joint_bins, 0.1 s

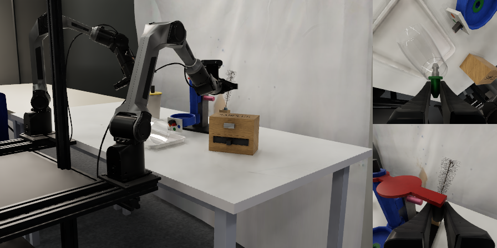R joints 6 115 -66 -29 -41 19, 528 -102 196, 85 52 -12, 52 -85 2, 17. L joints -29 91 -66 -35 53 -59, 285 52 166, 9 -53 -84, 75 -52 41, 14. Camera -523 -1103 349, 65 73 -20, 75 -66 0

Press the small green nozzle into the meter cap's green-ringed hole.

129 124 136 128 125 128 0 132 135 122 120 129 124 0
